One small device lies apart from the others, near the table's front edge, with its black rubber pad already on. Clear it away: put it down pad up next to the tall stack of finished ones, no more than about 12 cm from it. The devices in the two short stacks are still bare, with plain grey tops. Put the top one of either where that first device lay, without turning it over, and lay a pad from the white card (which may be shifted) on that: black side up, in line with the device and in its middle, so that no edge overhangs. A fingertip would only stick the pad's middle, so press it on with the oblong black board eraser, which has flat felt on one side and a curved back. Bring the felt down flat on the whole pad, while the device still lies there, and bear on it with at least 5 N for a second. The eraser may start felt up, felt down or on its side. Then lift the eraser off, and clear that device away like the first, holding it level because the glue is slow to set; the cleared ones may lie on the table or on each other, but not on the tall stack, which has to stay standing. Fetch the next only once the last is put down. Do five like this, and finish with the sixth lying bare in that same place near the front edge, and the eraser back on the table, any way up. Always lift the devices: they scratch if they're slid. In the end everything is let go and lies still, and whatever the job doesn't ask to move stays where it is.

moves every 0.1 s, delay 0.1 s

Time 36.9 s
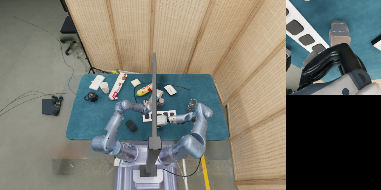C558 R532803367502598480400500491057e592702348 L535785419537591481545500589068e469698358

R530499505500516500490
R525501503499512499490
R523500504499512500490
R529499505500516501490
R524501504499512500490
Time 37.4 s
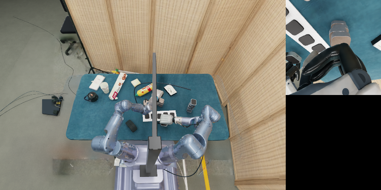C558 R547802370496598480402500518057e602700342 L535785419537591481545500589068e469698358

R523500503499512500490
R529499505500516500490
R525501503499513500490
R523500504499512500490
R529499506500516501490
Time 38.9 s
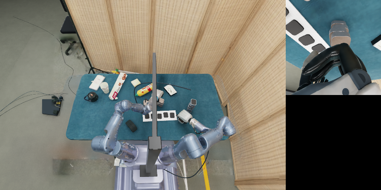C558 R583802378484598486434500575057e616700323 L535785419537591481545500589068e469698358

R522502503500512500490
R526503505500514500490
R521504503499512501490
R516506502499509501490
R514508502500509500490
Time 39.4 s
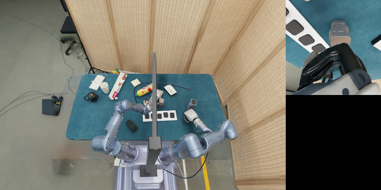C558 R596803381482598490452500588057e618701318 L535785419537591481545500589068e469698358

R514508501500509500490
R510507500499507501490
R508505500499505500490
R504506499
R500508498
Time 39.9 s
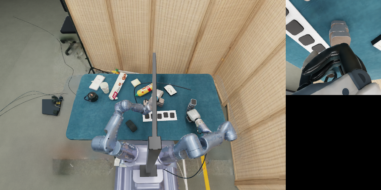C558 R601805382481598492462500592057e618704317 L535785419537591481545500589068e469698358

R499509498500501501490
R499508498
R499507498
R499506498
R499504498
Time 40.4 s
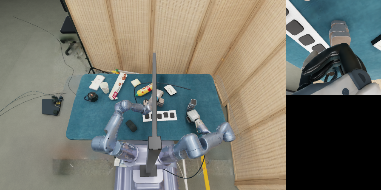C558 R601809382481598493463500593057e617707317 L535785419537591481545500589068e469698358

R499503498
R499502498
R499502498
R499502498
R499502498
R499501498
hold
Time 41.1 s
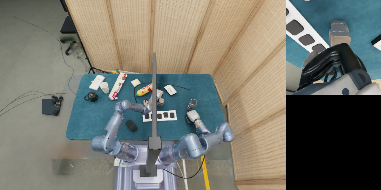C558 R601809382480598492463500593057e617707317 L535785419537591481545500589068e470699358

hold
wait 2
R500500500500500500514 L505503504
L510507509
R500500500500500500514 L510513506
R500500500500500500510 L508517503500500500500
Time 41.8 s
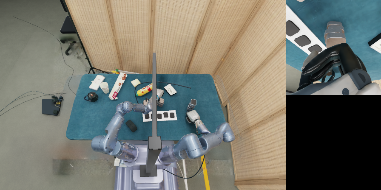C558 R601809381480598492463500593061e617707317 L537786422537591482544500590068e472701356

R500496500500500500509 L505518500
R500491500500500500507 L503517498
R502483500500501500505 L502512498500501500490
R502478501 L500508499500500501490
R502478502 L499504500500500501481
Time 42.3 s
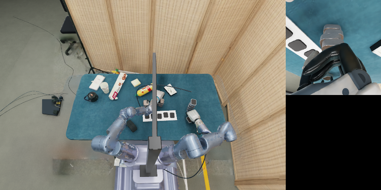C558 R600804381480598492463500593069e618703317 L538794423537591482544500590057e476709352

R502481502 L501501499500500500485
R501489502 L501500499500500500484
R501496502 L501500499500500500487
R501499502 L500496500500500500487
R501499502 L500491500500500500487
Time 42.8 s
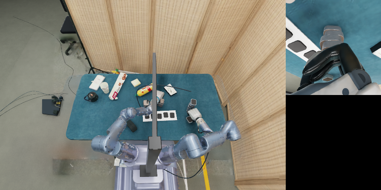C558 R601799381480598492464500593069e620697316 L538794422536591482545500590046e476708352

R501499502 L497482496500501500490
R501499502 L494476492501502500490
L487483483501502500490
L482491476501503500490e480480512
L481496471501504500490e481485509
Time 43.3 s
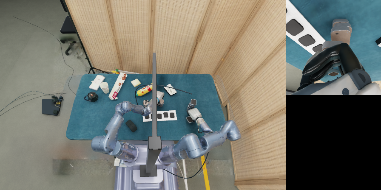C558 R601799381480598492464500593069e620697316 L535788413536591479548501587046e469700358

L486496485
L487499485501502500490
L485501477500503500490
L482503470500504501490
L487500482
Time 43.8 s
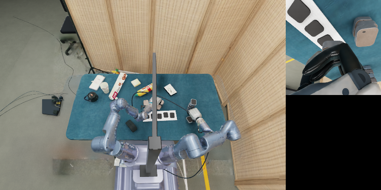C558 R601799381480598492464500593069e620697316 L529788401534591477554501584046e462697360

L487501483501502500490
L485503476501503499490
L482507469500504500490
L487504481
L488504481501502500490
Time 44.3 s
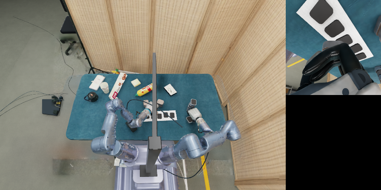C558 R601799381480598492464500593069e620697316 L521790388533591475559501581046e455699360

L486506475501503500490
L484511468499504500490
L489506480
L489508481500503500490
L487512476501504500490
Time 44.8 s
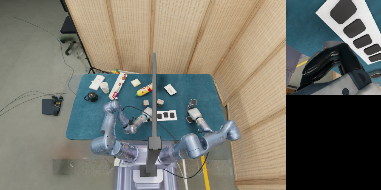C558 R601799381480598492464500593069e620697316 L515793377532591474562500578046e452704359

L484516470500504500490
L490509479
L493511486500502500490
L494514489500503500490
L493515489
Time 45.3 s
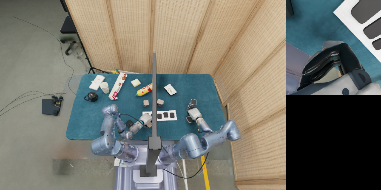C558 R601799381480598492464500593069e620697316 L510800367530591473567500574046e449711356

L495512491500502500490
L497509493
L498506496e493507496
L499505498e493507496
L500506500
